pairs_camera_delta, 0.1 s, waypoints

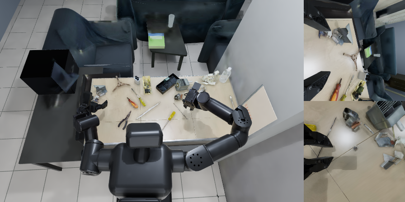R 279 51 1331, 14 34 93, 87 40 -27, 27. L -377 -16 1301, 22 -40 89, 95 27 -12, 103. Camera 1260, 2 -47 -88

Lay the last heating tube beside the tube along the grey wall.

R: position x=-46 y=+0 z=-1 rotation rx=-0.5 ry=+0.9 rz=+4.4 grip=+1
